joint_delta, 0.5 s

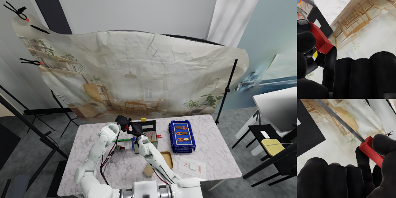R joints -73 -91 52 -108 -55 30 9, 493 122 397, 23 95 -20, -97 22 -9, 15, tips -10 -145 194, -1 -159 185, -30 -137 94, -13 -136 82, 2 -128 80. L joints 43 -52 -67 -120 49 -8 -69, 488 135 437, 8 -10 -99, 97 -22 10, 28, tips -33 149 186, -23 175 182, -29 139 86, -18 136 76, 1 131 70. Camera -122 -17 1337, 70 -4 -71, -8 -100 -2

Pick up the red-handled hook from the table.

R502502499498500499502485t500500500i500500500 L498502502502502499499504t501501500l500500500
